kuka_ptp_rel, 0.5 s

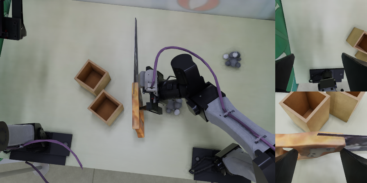R joints 40 80 39 -1 -50 -31, 175 -12 106, -12 90 -43, 99 11 -4, 76. L joints 10 85 109 -87 6 10, 277 348 299, 47 -2 -88, -2 -100 1, 87. Camera 11 -20 978, 20 2 -98, 11 -99 0

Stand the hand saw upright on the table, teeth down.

R: PTP_REL {A1 -1.30, A2 8.87, A3 -8.88, A4 26.82, A5 -4.84, A6 7.86}
R: GRIP(34.6)
